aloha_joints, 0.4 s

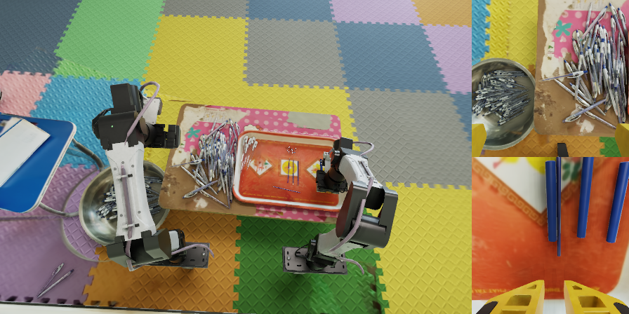R joints -12 90 51 -51 0 -6, 242 -279 43, 0 0 -100, -9 -100 0, 13. L joints 13 76 98 -84 7 12, 273 274 317, 48 -1 -88, -1 -100 1, 94. Camera -132 35 984, 46 1 -89, 4 -100 1
[0.233, 1.333, 1.706, -1.460, 0.131, 0.215, 1.00, -0.207, 1.564, 0.889, -0.898, 0.006, -0.110, 0.14]

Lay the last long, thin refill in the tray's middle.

[0.233, 1.333, 1.706, -1.460, 0.131, 0.215, 1.00, -0.226, 1.584, 0.887, -0.886, 0.005, -0.139, 0.13]
